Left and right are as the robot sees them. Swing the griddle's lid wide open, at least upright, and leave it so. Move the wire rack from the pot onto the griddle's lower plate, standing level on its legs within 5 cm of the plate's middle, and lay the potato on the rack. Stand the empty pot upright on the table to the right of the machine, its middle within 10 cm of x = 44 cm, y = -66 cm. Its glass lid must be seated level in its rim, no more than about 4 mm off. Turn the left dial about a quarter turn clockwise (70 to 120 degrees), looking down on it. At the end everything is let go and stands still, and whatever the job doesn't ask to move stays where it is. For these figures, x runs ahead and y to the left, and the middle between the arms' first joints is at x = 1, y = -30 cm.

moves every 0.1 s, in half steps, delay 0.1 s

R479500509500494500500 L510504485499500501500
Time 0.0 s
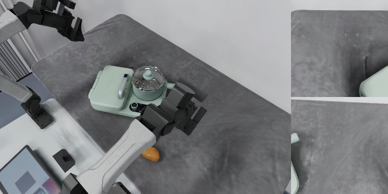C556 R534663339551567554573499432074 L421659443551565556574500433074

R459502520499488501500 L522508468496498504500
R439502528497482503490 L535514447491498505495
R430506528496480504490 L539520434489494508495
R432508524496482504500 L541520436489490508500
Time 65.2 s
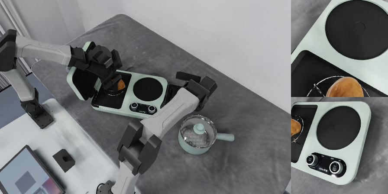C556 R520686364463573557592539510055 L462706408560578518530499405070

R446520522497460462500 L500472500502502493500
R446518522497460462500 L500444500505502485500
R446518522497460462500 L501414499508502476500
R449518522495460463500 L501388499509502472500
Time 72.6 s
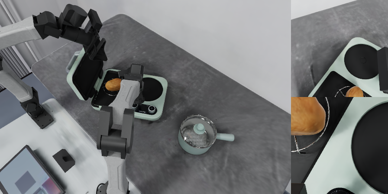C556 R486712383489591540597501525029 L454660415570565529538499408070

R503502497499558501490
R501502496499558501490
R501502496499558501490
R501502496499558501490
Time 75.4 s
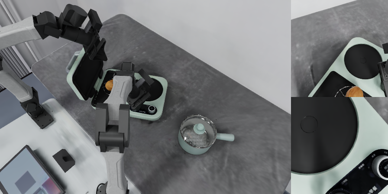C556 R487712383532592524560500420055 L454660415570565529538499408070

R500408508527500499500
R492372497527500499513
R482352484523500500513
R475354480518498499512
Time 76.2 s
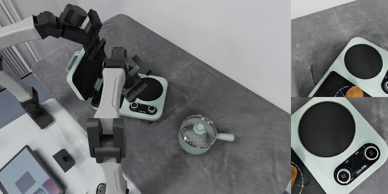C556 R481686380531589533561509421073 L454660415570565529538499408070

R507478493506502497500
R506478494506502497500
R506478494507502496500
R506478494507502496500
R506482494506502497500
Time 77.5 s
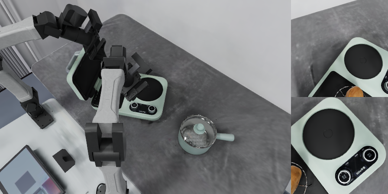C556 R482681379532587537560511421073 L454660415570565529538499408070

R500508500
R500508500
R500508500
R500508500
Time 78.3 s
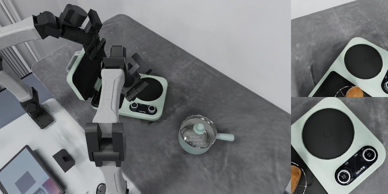C556 R482682379532587537560511420073 L454660415570565529538499408070

R500504500
done
